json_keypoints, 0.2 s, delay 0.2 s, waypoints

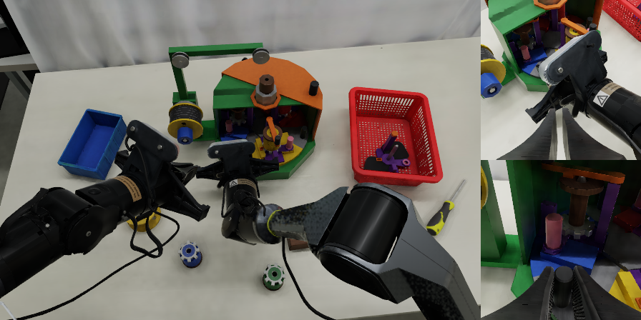R 409 30 69, 93 8 -36, 8 -100 0, 13. L 273 100 210, 62 -45 -64, -59 -81 0, 0. Camera -6 8 716, 51 1 -86, -1 -100 -2
{"right": {"points": [297.7, 20.4, 112.1, 407.7, 46.2, 68.5, 410.5, 13.2, 68.6]}, "left": {"points": [199.1, 154.2, 287.2, 267.4, 91.8, 210.1, 279.1, 107.9, 210.0]}}

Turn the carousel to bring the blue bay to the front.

{"right": {"points": [274.9, -22.8, 113.8, 383.6, 4.0, 67.9, 386.8, -26.2, 68.0]}, "left": {"points": [199.4, 153.7, 287.9, 267.5, 91.7, 210.3, 279.2, 107.9, 210.3]}}
